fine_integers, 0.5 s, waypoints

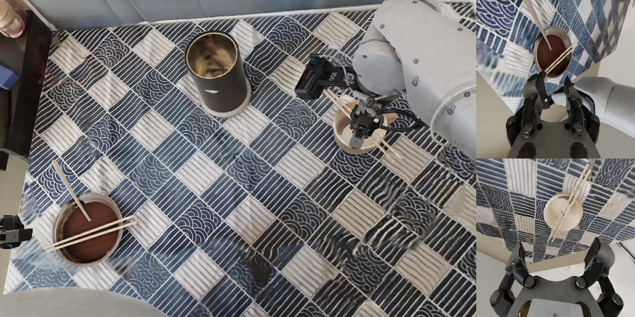R 438 -330 157, 0 -1 -100, 91 -42 1, 120. L 223 309 131, 20 -64 -74, -13 -77 62, 32. Camera 146 -206 867, 29 14 -95, 4 -99 -14
43763,-32975,15728,26457,16813,0,11964,22324,30912,13076,24313,-731,3046,3200

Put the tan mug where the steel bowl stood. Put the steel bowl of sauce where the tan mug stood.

43672,-32940,15755,26558,16869,-16,12060,22808,30967,13375,24277,-723,3141,3238
